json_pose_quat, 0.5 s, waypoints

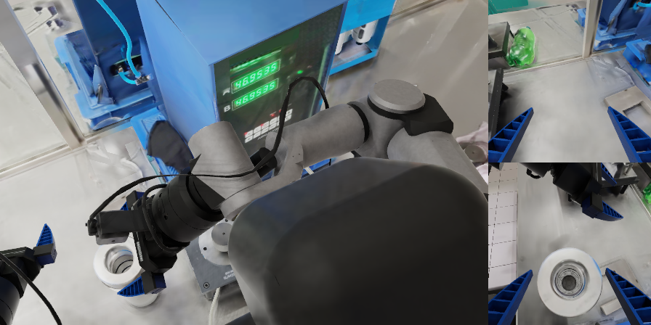R 308 163 205, 13 69 -71, 98 -18 1, 101. L 444 321 171, 80 -21 -57, -25 -97 0, 102. Camera 15 81 955, 43 -22 -88, -45 -89 0
{"right": {"position": [0.308, 0.163, 0.205], "rotation": [0.241, -0.708, -0.595, -0.294], "gripper": 0.101}, "left": {"position": [0.444, 0.321, 0.171], "rotation": [0.058, 0.878, -0.112, 0.461], "gripper": 0.102}}

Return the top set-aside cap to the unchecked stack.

{"right": {"position": [0.301, 0.130, 0.238], "rotation": [0.239, -0.711, -0.595, -0.288], "gripper": 0.102}}
